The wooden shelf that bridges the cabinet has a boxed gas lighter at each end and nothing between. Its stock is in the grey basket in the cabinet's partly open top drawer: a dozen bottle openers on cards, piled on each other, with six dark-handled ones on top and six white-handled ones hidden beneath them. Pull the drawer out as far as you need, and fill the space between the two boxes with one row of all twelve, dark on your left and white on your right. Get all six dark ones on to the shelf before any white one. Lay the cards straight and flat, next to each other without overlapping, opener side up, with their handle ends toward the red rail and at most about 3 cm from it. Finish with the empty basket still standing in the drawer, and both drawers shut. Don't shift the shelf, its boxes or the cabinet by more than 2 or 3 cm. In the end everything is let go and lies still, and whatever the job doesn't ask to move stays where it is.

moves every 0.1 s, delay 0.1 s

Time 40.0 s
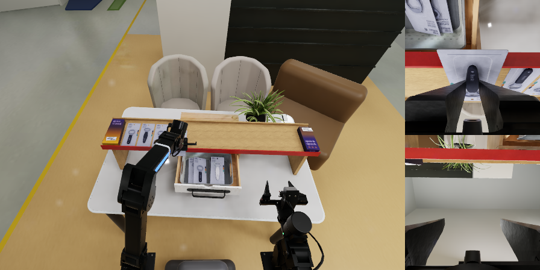C550 R577686346502504600400501502084 L473705407500584555400499502017

L486505544
L489513532
L496518517
L500517509
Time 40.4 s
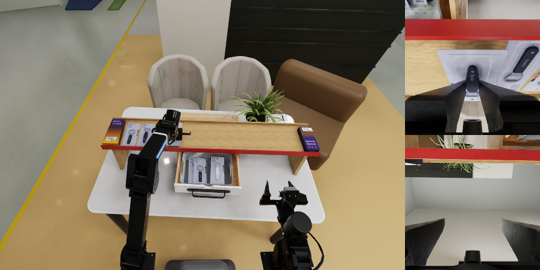C550 R577686346502504600400501502084 L467710422500585553400498502017

L502506506
L502498506
L502494505
L502494505
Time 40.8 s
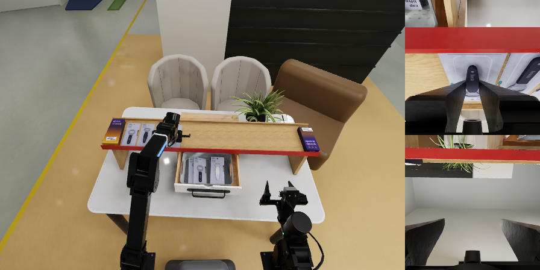C550 R577686346502504600400501502084 L466714423500585552400499502017

L502494505
L502494505
L502495504
L501496503
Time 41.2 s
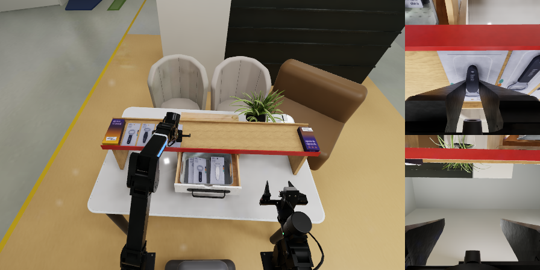C550 R577686346502504600400501502084 L467714423501585553400499503017

L500498501
hold
hold
hold
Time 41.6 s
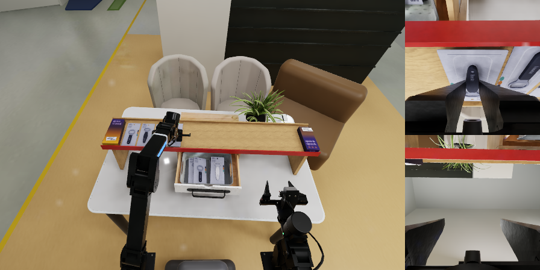C550 R577686346502504600400501502084 L467713424501584554400499503017

hold
L500503499
L500507497
L500507497499500500516
L500504499499500500516
L500501500500500499512
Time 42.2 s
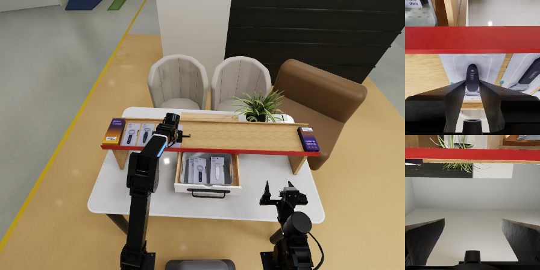C550 R577686346502504600400501502084 L467715423501584554400499503024

hold
L500502499
L500503498
L500502498
